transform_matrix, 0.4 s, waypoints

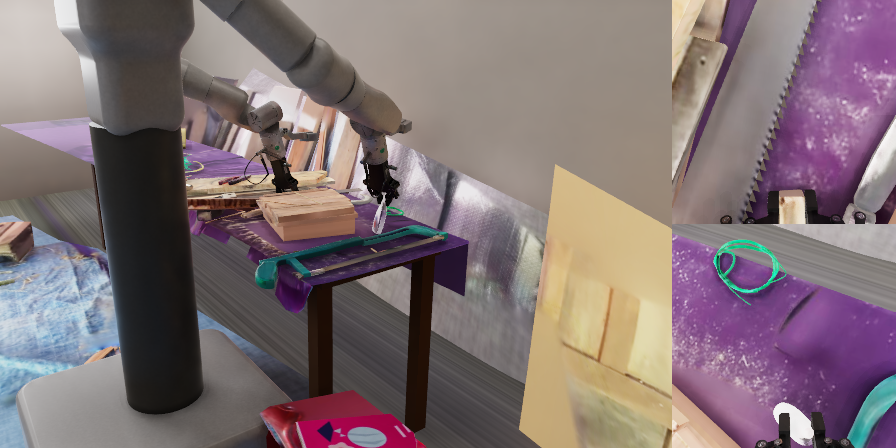R 550 -99 88, 41 24 -88, 35 -93 -10, 15. L 488 246 20, 29 0 -96, 17 -98 5, 18. Camera -376 -1157 500, 56 76 -32, 81 -59 0
right matrix: 0.843 0.351 0.407 0.550 0.271 -0.931 0.243 -0.099 0.464 -0.095 -0.881 0.088; gripper: 0.015
left matrix: 0.942 0.174 0.286 0.488 0.181 -0.984 0.001 0.246 0.282 0.051 -0.958 0.020; gripper: 0.018

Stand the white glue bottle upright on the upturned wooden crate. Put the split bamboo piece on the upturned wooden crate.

right matrix: 0.842 0.356 0.406 0.543 0.276 -0.930 0.243 -0.094 0.464 -0.093 -0.881 0.188; gripper: 0.000
left matrix: 0.937 0.060 0.344 0.532 0.056 -0.998 0.022 0.236 0.345 -0.001 -0.939 0.022; gripper: 0.000
